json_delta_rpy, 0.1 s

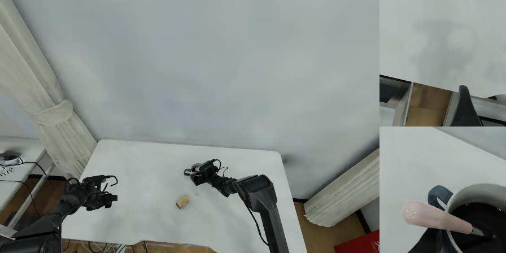R 469 -32 107, 62 56 -55, 67 -74 0, 87. L 228 360 216, 18 5 -98, 23 -97 0, 44. Camera -54 -18 1036, 67 4 -74, 6 -100 0

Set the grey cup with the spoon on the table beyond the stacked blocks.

{"right": {"position": {"x": 0.6, "y": -13.0, "z": 0.4}, "rotation": {"roll": 0.0, "pitch": -0.1, "yaw": -1.3}, "grip": 0.62}, "left": {"grip": 0.45}}
